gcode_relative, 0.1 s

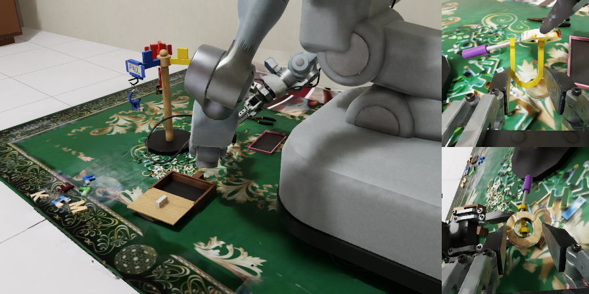R 342 -61 100, 43 72 -55, 33 -69 -64, 39. L 344 -21 70, 39 -84 -37, -91 -42 0, 35. Camera -365 993 696, 51 -71 -48, -81 -58 -1

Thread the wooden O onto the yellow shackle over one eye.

T1 G91 G1 X-0.7 Y1.3 Z-2.1 A0.0 B0.0 C0.0 S0.0
T2 G91 G1 X0.0 Y0.0 Z0.0 A0.0 B0.0 C0.0 S0.0
